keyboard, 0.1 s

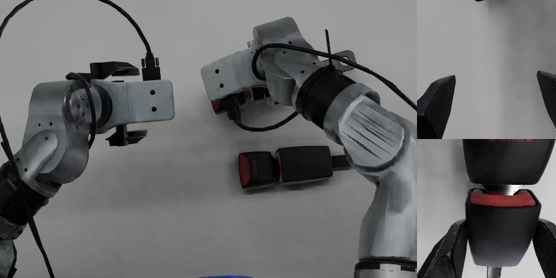R 83 914 272, 1 100 5, -29 -5 96, 50. L -94 862 227, 38 89 26, 8 25 -96, 70. Camera 964, 0 98 20, 100 0 0

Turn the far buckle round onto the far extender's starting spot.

R> f1 e1 x17
